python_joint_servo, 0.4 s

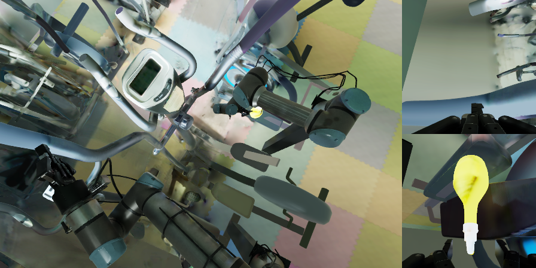R joints 78 23 59 -117 -134 -205, 329 -510 426, -71 -57 -41, 61 -79 2, 62. L joints 79 -61 86 -211 -106 -91, 802 293 1508, 89 -45 9, 9 -3 -100, 1. Camera 410 191 2052, 10 -20 -97, -89 -45 0
right.servo_j([1.362, 0.409, 1.022, -2.050, -2.347, -3.585])
right.gripper.move(0.062)
left.servo_j([1.385, -1.067, 1.506, -3.676, -1.850, -1.588])
left.gripper.move(0.001)

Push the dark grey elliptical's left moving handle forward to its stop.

left.servo_j([1.385, -1.051, 1.484, -3.669, -1.850, -1.589])
left.gripper.move(0.000)
